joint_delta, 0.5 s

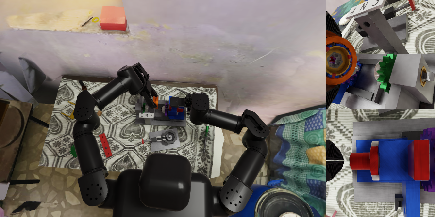R joints -79 -36 92 -110 -3 73 72, 448 -133 64, 0 0 -100, 100 1 0, 0. L joints -88 28 -90 -71 -136 -49 82, 461 68 147, -43 -52 -74, 86 1 -50, 72. Camera 68 15 1243, 32 1 -95, 6 -100 1

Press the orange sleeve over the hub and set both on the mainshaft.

L536518467493524550449459
